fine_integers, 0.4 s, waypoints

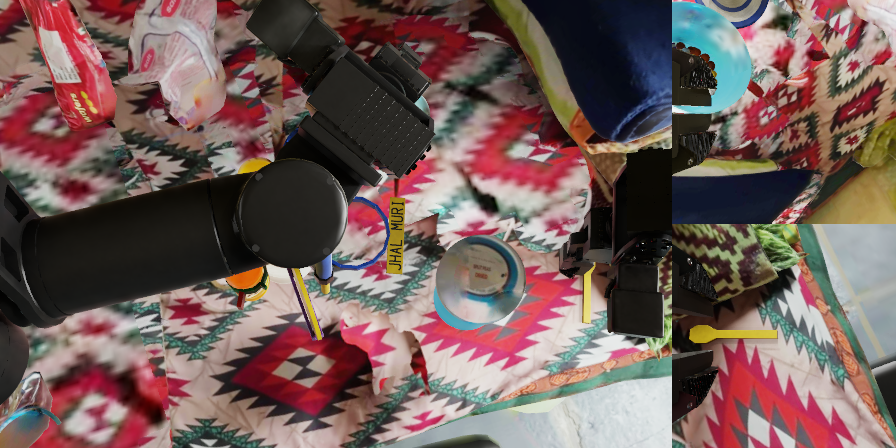R 299 -394 66, -7 -16 -98, 38 91 -18, 31. L 524 -143 286, 59 -29 -75, 37 -73 57, 6. Camera 158 6 865, 34 -8 -94, -23 -97 0
29875,-39412,6591,-6027,-30344,2719,3126,52395,-14255,28579,24470,7558,6979,633

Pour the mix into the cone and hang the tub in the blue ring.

29875,-39402,6599,-6003,-30353,2702,3164,52299,-12212,28457,22725,7742,5623,0
